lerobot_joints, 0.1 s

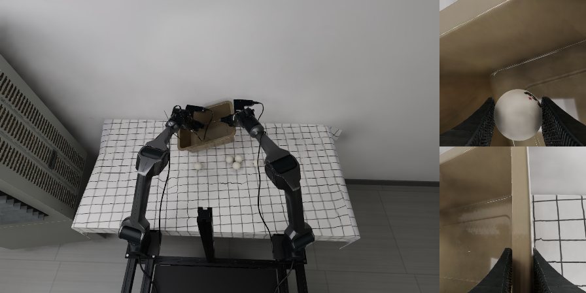R joints 27 125 -113 -9 46 27, 526 -60 165, 55 17 -82, 10 -99 -13, 13. L joints -15 138 -118 -5 49 -2, 558 141 64, 39 -13 -91, -19 -98 6, 38. Camera -199 -10 1053, 55 1 -84, 3 -100 1
{"right_j1.pos": 27.2, "right_j2.pos": 125.4, "right_j3.pos": -112.8, "right_j4.pos": -8.8, "right_j5.pos": 46.3, "right_j6.pos": 27.3, "right_grip.pos": 13, "left_j1.pos": -14.5, "left_j2.pos": 137.7, "left_j3.pos": -118.1, "left_j4.pos": -4.9, "left_j5.pos": 49.0, "left_j6.pos": -2.1, "left_grip.pos": 38}

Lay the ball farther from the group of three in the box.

{"right_j1.pos": 27.2, "right_j2.pos": 125.4, "right_j3.pos": -112.8, "right_j4.pos": -8.8, "right_j5.pos": 46.3, "right_j6.pos": 27.3, "right_grip.pos": 0, "left_j1.pos": -15.0, "left_j2.pos": 140.0, "left_j3.pos": -120.8, "left_j4.pos": -4.0, "left_j5.pos": 49.2, "left_j6.pos": -3.3, "left_grip.pos": 33}
